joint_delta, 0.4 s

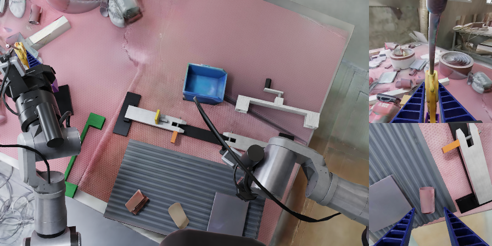R joints -61 -55 58 -118 -69 88 -73, 312 -146 111, 5 8 -100, 84 -55 0, 53. L joints -18 21 18 -115 -17 55 59, 526 484 315, 84 53 -14, 53 -84 1, 23. Camera 137 17 1105, 31 4 -95, 13 -99 0

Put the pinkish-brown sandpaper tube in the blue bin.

R523515527527539467478496 L512486495519480468487477
